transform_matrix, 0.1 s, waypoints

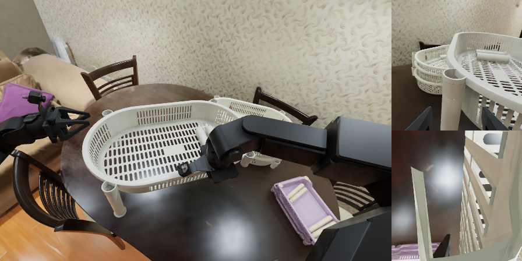R 353 -205 325, 13 -7 -99, 97 20 12, 12. L 551 169 356, 23 -97 3, -96 -23 14, 43. Camera 103 -52 776, 67 -20 -71, -15 -98 14
right matrix: -0.192 0.973 0.131 0.353 0.977 0.201 -0.066 -0.205 -0.091 0.116 -0.989 0.325; gripper: 0.012
left matrix: 0.133 -0.963 0.234 0.551 0.064 -0.227 -0.972 0.169 0.989 0.145 0.032 0.356; gripper: 0.043

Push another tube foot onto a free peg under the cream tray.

right matrix: -0.185 0.971 0.148 0.355 0.979 0.195 -0.054 -0.199 -0.082 0.135 -0.987 0.325; gripper: 0.000
left matrix: 0.182 -0.953 0.243 0.541 -0.003 -0.248 -0.969 0.182 0.983 0.176 -0.048 0.334; gripper: 0.050
